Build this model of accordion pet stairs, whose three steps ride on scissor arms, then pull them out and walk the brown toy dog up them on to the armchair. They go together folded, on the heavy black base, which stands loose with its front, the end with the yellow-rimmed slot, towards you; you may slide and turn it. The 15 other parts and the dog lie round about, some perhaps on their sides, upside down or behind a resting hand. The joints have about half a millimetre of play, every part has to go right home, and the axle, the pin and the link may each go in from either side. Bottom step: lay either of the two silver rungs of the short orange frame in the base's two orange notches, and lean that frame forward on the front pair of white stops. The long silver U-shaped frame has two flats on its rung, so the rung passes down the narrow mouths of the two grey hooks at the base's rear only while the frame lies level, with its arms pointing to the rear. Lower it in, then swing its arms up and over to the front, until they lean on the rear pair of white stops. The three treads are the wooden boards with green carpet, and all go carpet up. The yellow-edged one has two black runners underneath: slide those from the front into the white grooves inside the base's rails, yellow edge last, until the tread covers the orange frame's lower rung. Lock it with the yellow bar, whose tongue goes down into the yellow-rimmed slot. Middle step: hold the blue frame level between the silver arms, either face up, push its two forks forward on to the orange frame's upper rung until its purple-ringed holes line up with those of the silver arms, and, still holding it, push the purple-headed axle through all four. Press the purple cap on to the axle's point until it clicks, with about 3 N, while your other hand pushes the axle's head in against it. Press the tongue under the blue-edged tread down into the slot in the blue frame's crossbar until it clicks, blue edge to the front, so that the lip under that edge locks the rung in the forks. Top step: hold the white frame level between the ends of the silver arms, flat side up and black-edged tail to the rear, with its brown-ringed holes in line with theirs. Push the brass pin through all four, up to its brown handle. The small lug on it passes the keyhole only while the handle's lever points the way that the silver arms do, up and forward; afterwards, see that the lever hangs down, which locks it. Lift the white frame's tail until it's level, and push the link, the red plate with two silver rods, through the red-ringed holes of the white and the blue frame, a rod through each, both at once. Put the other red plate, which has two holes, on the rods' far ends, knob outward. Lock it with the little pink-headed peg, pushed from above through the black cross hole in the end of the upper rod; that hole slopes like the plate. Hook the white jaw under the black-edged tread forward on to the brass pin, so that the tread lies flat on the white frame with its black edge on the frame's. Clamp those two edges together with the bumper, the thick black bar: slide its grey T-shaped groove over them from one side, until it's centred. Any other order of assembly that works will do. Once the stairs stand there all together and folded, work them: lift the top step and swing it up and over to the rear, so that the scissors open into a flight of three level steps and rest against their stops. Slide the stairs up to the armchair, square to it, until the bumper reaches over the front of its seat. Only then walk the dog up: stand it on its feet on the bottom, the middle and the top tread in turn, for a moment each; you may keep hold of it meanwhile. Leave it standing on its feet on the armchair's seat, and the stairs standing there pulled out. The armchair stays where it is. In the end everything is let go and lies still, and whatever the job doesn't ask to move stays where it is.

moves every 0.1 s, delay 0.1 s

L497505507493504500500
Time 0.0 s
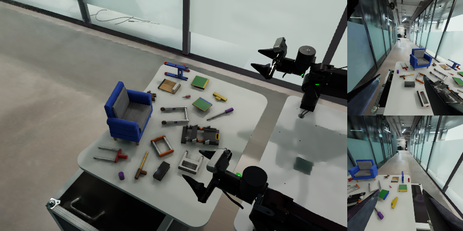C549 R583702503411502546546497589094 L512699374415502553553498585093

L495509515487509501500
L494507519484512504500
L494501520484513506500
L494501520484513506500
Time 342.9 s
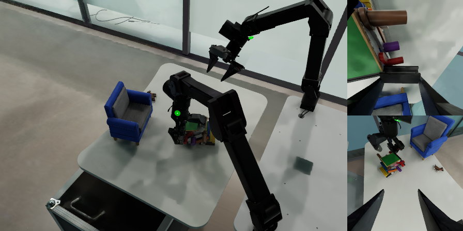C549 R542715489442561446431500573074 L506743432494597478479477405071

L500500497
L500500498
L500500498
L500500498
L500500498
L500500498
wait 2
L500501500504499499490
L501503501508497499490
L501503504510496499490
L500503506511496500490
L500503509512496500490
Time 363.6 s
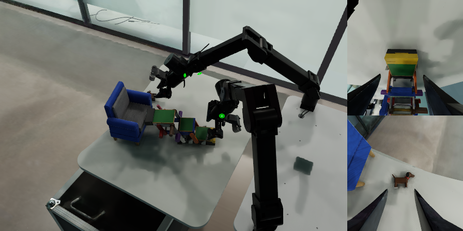C549 R483751503432573510511497599058 L535748446466594503489499401093

hold
hold
hold
L497508501
L495514501
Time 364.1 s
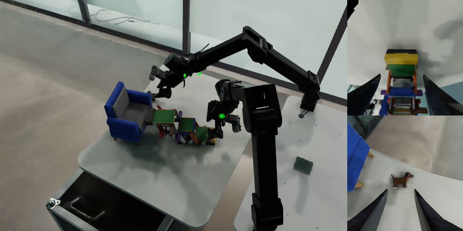C549 R483751503432573511512496599058 L535749446466594503489499401093

L494515502
L494511503
L495507504
L496506503
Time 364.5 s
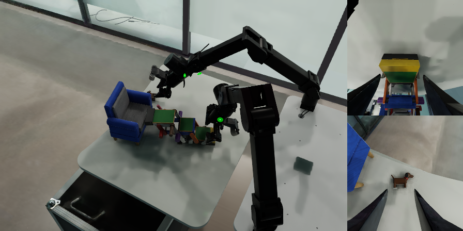C549 R483751503432573511512496599058 L534754446467594502490498401093

L496506502
L496505502
L496505502
L496505503
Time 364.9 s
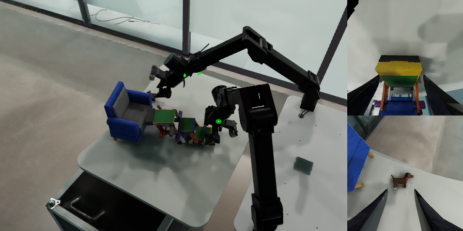C549 R483751503432573511512496599058 L533757446467594502490499401093

L496505502
L497503502
L498500502
L499500502
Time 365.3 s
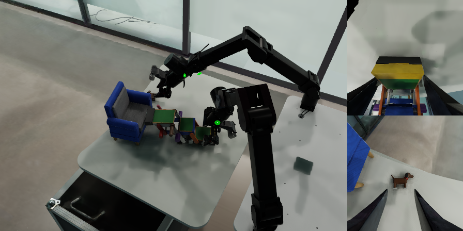C549 R483751503432573511512496599058 L532758446467594502490499401093

L499500502
L499499502500501501460
L499499502500501501460
L498499501500500501460
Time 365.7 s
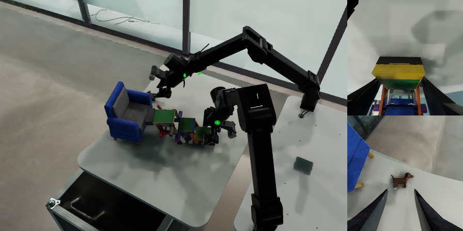C549 R483751503432573511512496599058 L532758446467594502490499401084

L498499501500500501460
L499499501500500501460
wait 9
L495500499500502500490
L491500497500504500490
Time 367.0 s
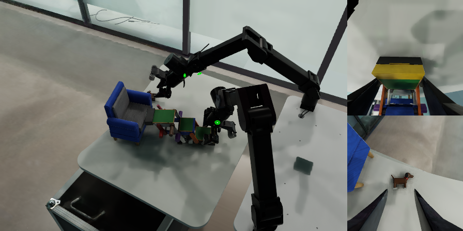C549 R483751503432573511512496599058 L532758446466594502489498401084

L488500496500506500490
L487500494500506500490
L485500492500505499490
L485499492499504499490
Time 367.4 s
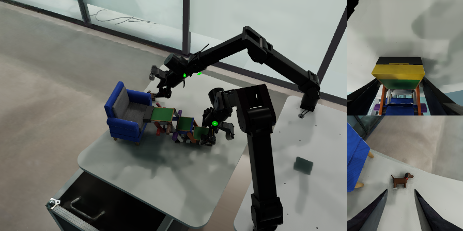C549 R483751503432573511512496599058 L530758446466594505481499402084

L485500492499503499490
L487500491499502500490
L488500491499502500490
L488500491
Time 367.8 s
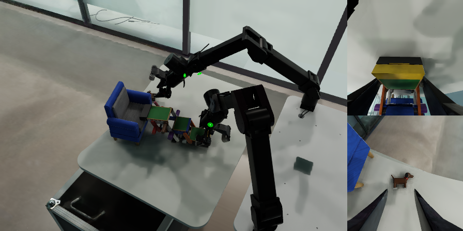C549 R483751503432573511512496599058 L527758445467594507475499403084

L487500490499501500490
L487500490499501500490
L489499491
L492499492
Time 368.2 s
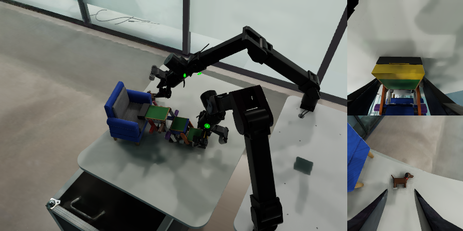C549 R483751503432573511512496599058 L524758444468594509471499404084

L495500493
L495500493
L495500493
L495500493
L495500494
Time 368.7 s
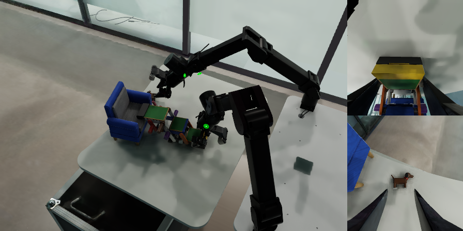C549 R483751503432573511512496599058 L524758444468594509471499404084

L497500495
L499500496
L500500497
L500500497
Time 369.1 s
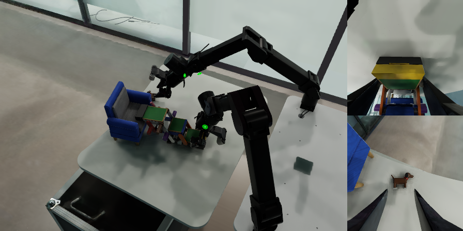C549 R483751503432573511512496599058 L523758443468594508472499404084

L500500497
L500500498
hold
hold
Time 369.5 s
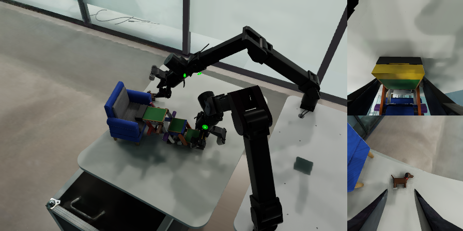C549 R483751503432573511512496599058 L522758443468594508473499404084

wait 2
R496506500 L501500499500500500514
R492511500 L501500499500500500510
R495511500 L501499500500501500509
R496508500 L502500504
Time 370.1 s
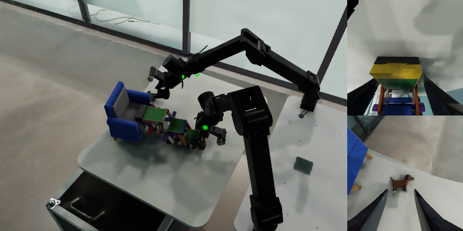C549 R481754503432572511512496599058 L522758441467594506474497403093

R495506500 L502501504
R497505500 L502500504
R499507500 L502500504
R498506500 L502500504
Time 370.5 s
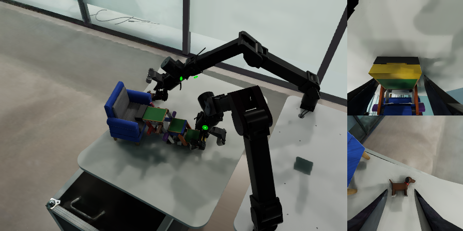C549 R479755503431572511512496599058 L522758441467594506474497404093

R498505500 L502500504
R498506500 L502500503
R497507500 L502500503
R498506500 L502500502
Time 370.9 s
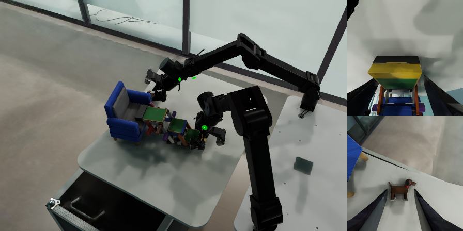C549 R477757504431572511512496599058 L522758441467594507474498404093

R501504500 L502500502
R502502500
hold
hold
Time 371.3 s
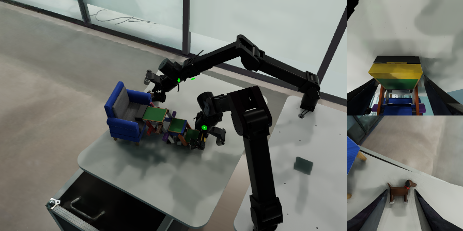C549 R476758504432572511512496599058 L522758441467594507473498404093

R501501500500500499460
R501501500500500499460
R501501500500500500460
R501500500500500500460
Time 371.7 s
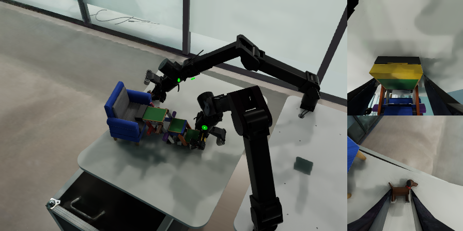C549 R477758504432572511512496599041 L522758442468594507473498404093

R500500499500500500460
R501500499500500500460
hold
hold
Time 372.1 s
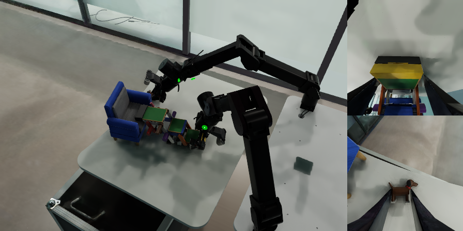C549 R477758504432572511512496599041 L522758442468594507473498404093

hold
hold
R513484496498499500490 L505485498
R526468493497499501490 L510470496
R527465488495499504490 L513463493500499500500
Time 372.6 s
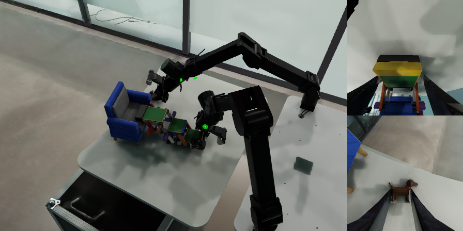C549 R482757502434574510512497599041 L523755442468594508473499404093

R521468487494499508490 L513465489499498499500
R521477485492498508490 L512467485498497499500
R511485490494498506490 L507479489
R511483490495498506490 L506482488501495497500
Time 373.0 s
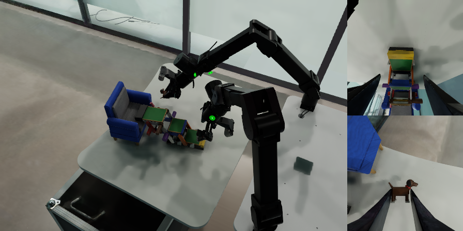C549 R493749497432573504510505599041 L528741440468594509474500403093

R519482487494498506490 L506480484502491495500
R523481484492498507490 L508475483504489493500
R523480483492498508490 L508481485504488492500
R523480483492497507490 L507486487503488492500
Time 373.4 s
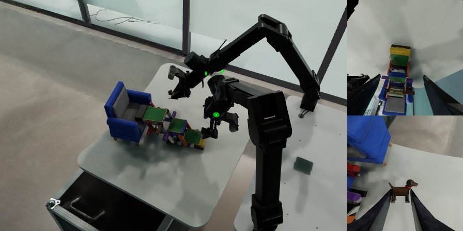C549 R503745492429571497509513599041 L530732436472596511484506402093

R523480483492497507490 L506489488503488492500
R523481482492497507490 L505489490503487492500
R524481482492497506490 L505488492504487491500
R524481481492497506462 L505489493503487491500
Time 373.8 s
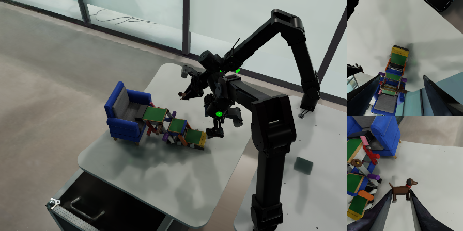C549 R515740485427567488506523597039 L533727433480597512499512401093

R524481481492497506463 L506490494503488491493
R525482480492496506463 L506491495503487492493
R525482481492496506490 L506491496503487492500
R525483481491496505490 L506492499503487491495
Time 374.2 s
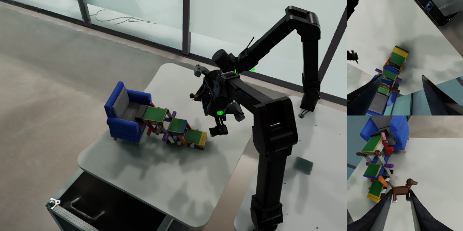C549 R527735478425563480502533594039 L534722432487598514516516403087

R525483481491496505490 L506493500503488491500
R526483480492496505490 L506493501502488491500
R526483480492496504490 L506495503502487491500
R526483480492496504490 L506497504502487490500
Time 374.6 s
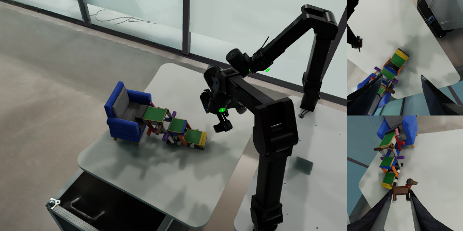C549 R539731471424558471498542591039 L536719433495598518532519407083

R527484481492496504490 L506500504501487490500
R515489488494497503490 L506501507501485488493
R502493495497498503490 L505502509502483487493
R497496498 L505503510501482486492
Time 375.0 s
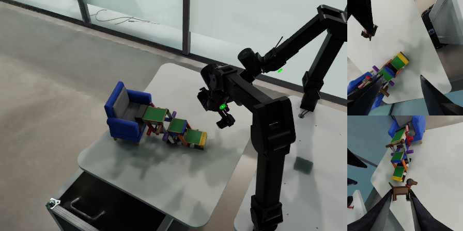C549 R548727466424554464494549587039 L537717436503598521550516415078

R497496498 L505502510501482486495
R497495499 L504502510501482485494
R497496499 L504502509501482485500
R497497499 L504502509500482485494
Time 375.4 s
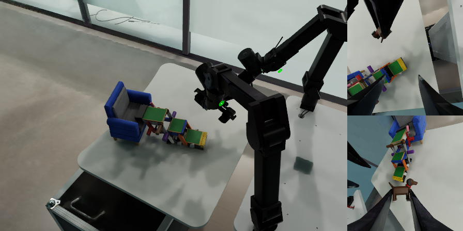C549 R548727466424553464494550586039 L538718440514596525570509429070

R498498500 L503502510500482485500
L502502510499482484494
L502502510499483484500
L503502509499483484494
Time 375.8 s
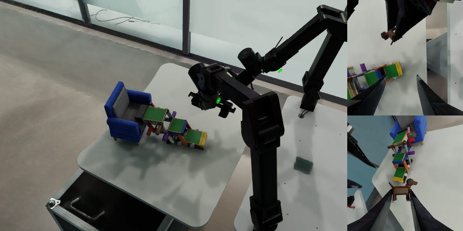C549 R548726465423552463493550586039 L538718444524592530584495446063

L503501508498483483500
L501501509498483483494
L502501509498483483500
L502501508497484483494
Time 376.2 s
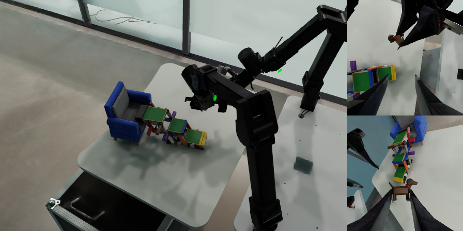C549 R547726465423552463493550586039 L538719447534587534591478466056

L501500510497484483500
L501501509497485483494
L501501508496485482500
L500500509496485482494
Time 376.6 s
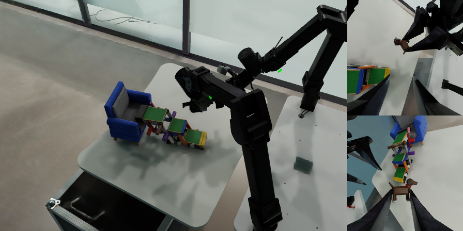C549 R547726465423552463493550586039 L537719449543581539590459485048

L501500508496485482500
L501500508495485482494
L500500509495486482500
L501500508495487481500
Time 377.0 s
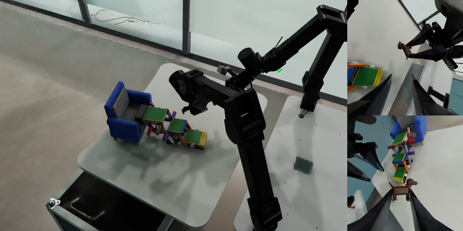C549 R547726465423552463493550586039 L537720452551574543581441505041

L501499508495487481500
L501499508495487481500
L500499508495487481500
L500499508494488480500
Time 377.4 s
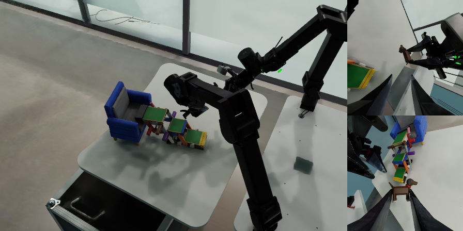C549 R547726465423552463493550586039 L537721454559565548564426522040

L501499508494488480500
L501499507493489480500
L501499508493489480500
L501500507493490480500
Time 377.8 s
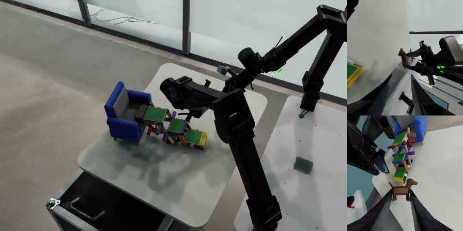C549 R547726465423552463493550586039 L537721457565556552542417537040

L501499507493490479500
L503500507495493484500
L505501507497496489500
L506501507498498492500
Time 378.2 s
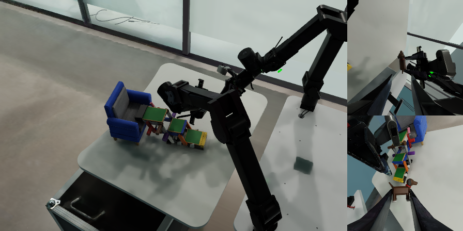C549 R547726465423552463493550586039 L537722459569547555521414547040

L507503506498498493500
L506502506499498493500
L506502506499498493500
L504501504499499495500
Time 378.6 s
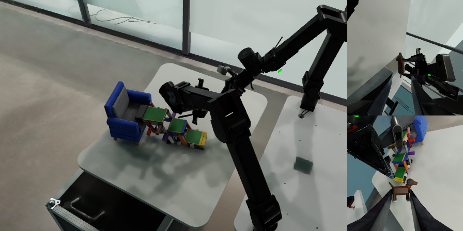C549 R547726465423552463493550586039 L539723462570544556514414550040

L503501501500500497500
hold
hold
hold
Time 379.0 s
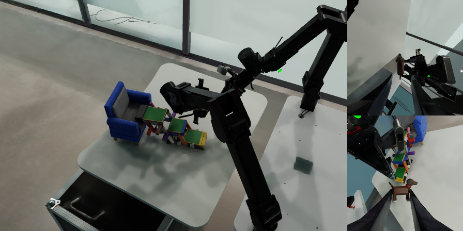C549 R547726465423552463493550586039 L540723462570543556512415550040

hold
hold
hold
hold
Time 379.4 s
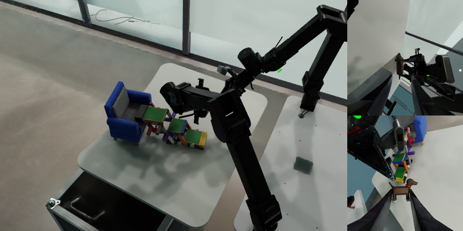C549 R547726465423552463493550586039 L540723462571542556511414550040

hold
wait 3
L505505504497497502500
L509508507495495504500
L510507510495495506500
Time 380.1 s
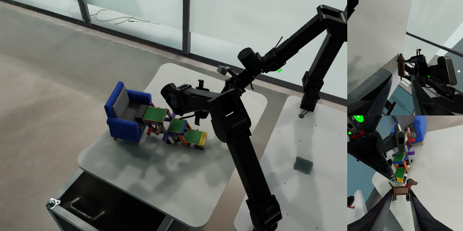C549 R547726465423552463493550586039 L542725462570543556510415552040

L505502509497496506500
L502503507498497504500
L502503506499498503500
L504502506500499503500
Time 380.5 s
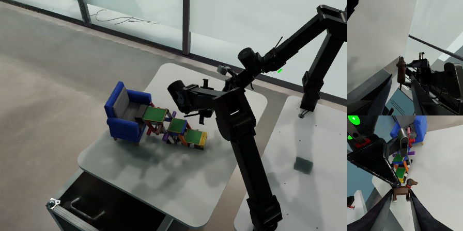C549 R547726465423552463493550586039 L545727465567547557510418556040

L504502505500500503500
L503503505
L503504506
L501504505
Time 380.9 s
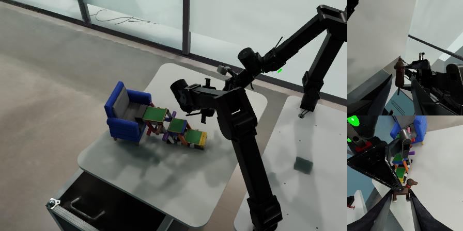C549 R547726465423552463493550586038 L547727466567548557511418556040

L500503503
L498502502
L498502501
L498502501
L498502501500499502460
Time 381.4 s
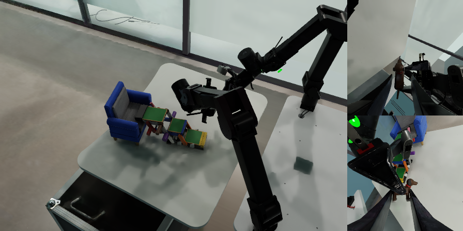C549 R547726465423552463493550586038 L547728467567548557511418556040

L499501501500499502460
L499500501500499501476
L500499501500500501483
L500499500500500501483
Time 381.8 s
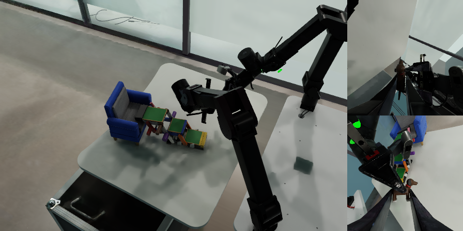C549 R547726466423552463493550586038 L547728467566549557512418556018

L500500500500500501483
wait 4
R500500499500500499521
R500500499500500499521
R501500500500500500517
R501501502 L500497500
L500497500
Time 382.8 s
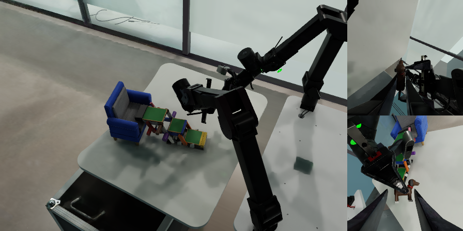C549 R547726465423552463492550586058 L547729467565551557514419557018

L500497499
L501498499
L501498500
hold
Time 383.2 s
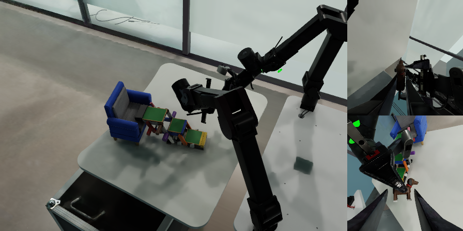C549 R547726465423552463493550586058 L547729467565550557513418556018

hold
hold
hold
R511492505
R522484510
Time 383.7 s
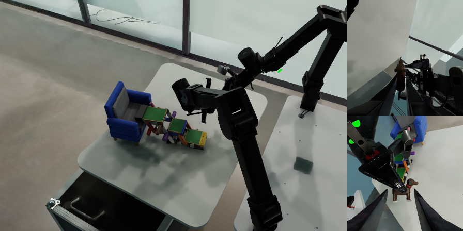C549 R548725466423552463493550586058 L547728467566549557513418556018

R523486518502497501500 L489501496498498504490
R521493522503494501500 L479502492496496508490
R509502520506490505500 L478506490494494515490
R498506516508486509500 L481509489494492519490
